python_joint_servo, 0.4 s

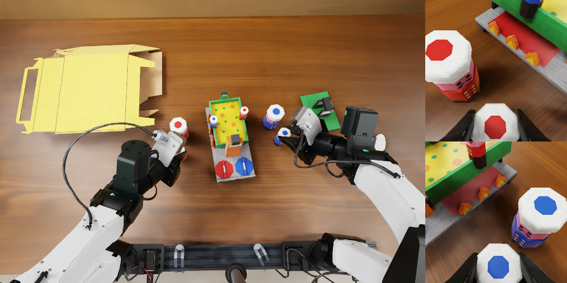R joints -8 79 33 -10 -43 -47, 303 -170 95, 48 63 -61, 79 -61 -1, 31. L joints -17 65 16 9 15 11, 265 113 80, 62 -48 -62, -60 -80 2, 31. Camera 61 29 791, 31 -1 -95, -2 -100 0
right.servo_j([-0.142, 1.386, 0.576, -0.181, -0.753, -0.821])
right.gripper.move(0.031)
left.servo_j([-0.295, 1.136, 0.284, 0.153, 0.259, 0.191])
left.gripper.move(0.031)

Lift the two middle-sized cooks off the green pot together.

right.servo_j([-0.151, 1.451, 0.540, -0.105, -0.781, -0.840])
right.gripper.move(0.020)
left.servo_j([-0.301, 1.166, 0.251, 0.206, 0.264, 0.192])
left.gripper.move(0.020)
